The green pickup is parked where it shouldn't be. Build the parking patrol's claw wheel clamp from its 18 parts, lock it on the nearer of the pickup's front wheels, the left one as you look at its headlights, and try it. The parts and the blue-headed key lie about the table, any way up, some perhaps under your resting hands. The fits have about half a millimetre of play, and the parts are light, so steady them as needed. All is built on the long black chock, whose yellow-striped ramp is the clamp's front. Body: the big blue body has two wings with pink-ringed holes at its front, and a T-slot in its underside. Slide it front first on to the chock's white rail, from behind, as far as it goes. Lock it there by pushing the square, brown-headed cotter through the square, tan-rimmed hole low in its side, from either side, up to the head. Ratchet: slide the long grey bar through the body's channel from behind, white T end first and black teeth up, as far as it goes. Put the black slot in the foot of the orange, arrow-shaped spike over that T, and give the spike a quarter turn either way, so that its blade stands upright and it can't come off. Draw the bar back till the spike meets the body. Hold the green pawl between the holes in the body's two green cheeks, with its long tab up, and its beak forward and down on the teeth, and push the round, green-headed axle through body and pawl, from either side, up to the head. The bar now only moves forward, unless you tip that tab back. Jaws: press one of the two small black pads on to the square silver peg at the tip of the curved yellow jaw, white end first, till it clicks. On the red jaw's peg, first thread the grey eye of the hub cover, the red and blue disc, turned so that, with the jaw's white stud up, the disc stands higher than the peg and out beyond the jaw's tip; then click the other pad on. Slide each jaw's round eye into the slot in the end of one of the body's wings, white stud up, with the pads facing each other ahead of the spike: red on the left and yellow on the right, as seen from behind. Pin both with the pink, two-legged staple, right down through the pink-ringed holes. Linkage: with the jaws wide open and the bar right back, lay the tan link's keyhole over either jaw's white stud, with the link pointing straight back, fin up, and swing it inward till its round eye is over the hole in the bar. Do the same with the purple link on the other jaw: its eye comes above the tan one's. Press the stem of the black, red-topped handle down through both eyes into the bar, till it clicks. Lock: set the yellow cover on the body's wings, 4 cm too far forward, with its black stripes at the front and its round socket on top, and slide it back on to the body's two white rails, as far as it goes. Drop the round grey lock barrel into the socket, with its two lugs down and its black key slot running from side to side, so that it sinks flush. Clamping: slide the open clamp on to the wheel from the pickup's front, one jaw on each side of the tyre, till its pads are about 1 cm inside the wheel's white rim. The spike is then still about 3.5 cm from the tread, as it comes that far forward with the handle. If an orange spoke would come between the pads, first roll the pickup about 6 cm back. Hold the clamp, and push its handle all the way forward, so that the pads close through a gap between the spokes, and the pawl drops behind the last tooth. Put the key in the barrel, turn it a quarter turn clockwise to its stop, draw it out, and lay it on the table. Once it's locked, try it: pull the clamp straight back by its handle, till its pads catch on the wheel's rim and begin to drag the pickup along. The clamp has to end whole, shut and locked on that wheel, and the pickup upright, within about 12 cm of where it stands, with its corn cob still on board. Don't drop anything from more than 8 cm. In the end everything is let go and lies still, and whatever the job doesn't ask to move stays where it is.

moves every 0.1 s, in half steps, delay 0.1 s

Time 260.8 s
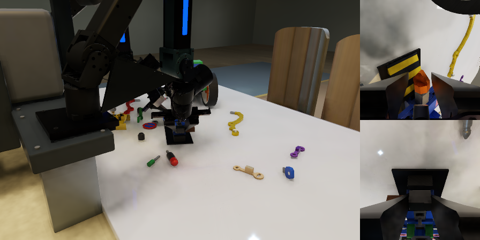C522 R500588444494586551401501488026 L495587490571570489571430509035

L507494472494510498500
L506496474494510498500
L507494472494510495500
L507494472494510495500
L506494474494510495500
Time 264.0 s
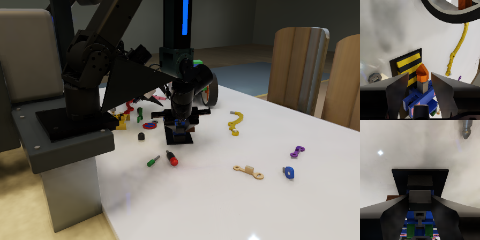C522 R500588444495586551401501488026 L487580493570571493571431509035

L505494481495508496500
L505494481495508496500
L505494481495508496500
L508494481495508496500
L506496487497504497500
L503498493
L502498494
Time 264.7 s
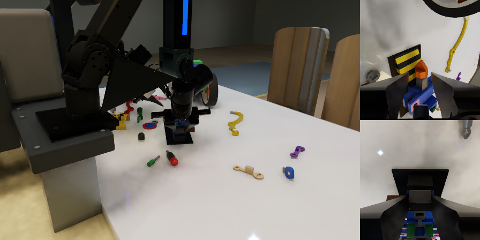C522 R500588444495586551401501488026 L487580492571570490571430509035

L501498496
L501498496
L503498497
L503498497
L503498497
L503498497
L503498497
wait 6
L491486518497492503500
L482472535495484506500
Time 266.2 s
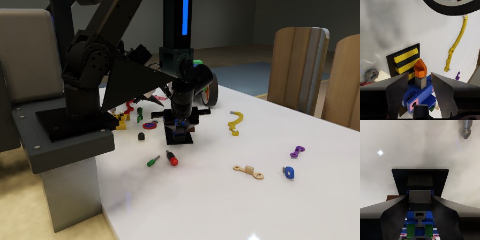C522 R500588444495586551401501488026 L487579491571570489571430509035

L467460553493474512500
L453458562490468515500
L443458564492464517500
L438460561492462517500
L432460553492462517500
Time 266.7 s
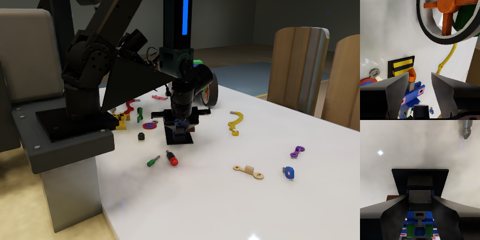C522 R500588444495586551401501488026 L480567504567574500571436529035

L429462550490462515500
L445478533493474512500
L466492516495484509500
L478500508498492506500
L482498509499492504500
